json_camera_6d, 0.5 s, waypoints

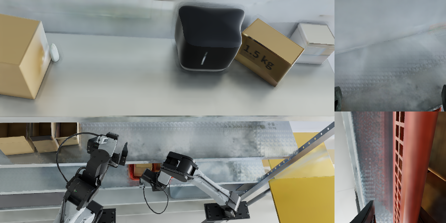R -62 394 1640, -13 13 98, -5 -99 13, 36. L -204 112 1065, 18 -57 80, 96 30 -1, 98. Camera 1647, 15 -52 -84
{"right": {"position": [-0.062, 0.394, 1.640], "rotation": [-0.991, 0.032, -0.131, -0.049, -0.991, 0.127], "gripper": 0.036}, "left": {"position": [-0.204, 0.112, 1.065], "rotation": [0.232, -0.763, -0.603, 0.955, 0.296, -0.008], "gripper": 0.098}}

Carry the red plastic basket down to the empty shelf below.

{"right": {"position": [-0.060, 0.388, 1.547], "rotation": [-0.987, 0.025, -0.158, -0.042, -0.994, 0.104], "gripper": 0.036}, "left": {"position": [-0.204, 0.113, 1.065], "rotation": [0.234, -0.764, -0.601, 0.955, 0.298, -0.008], "gripper": 0.098}}
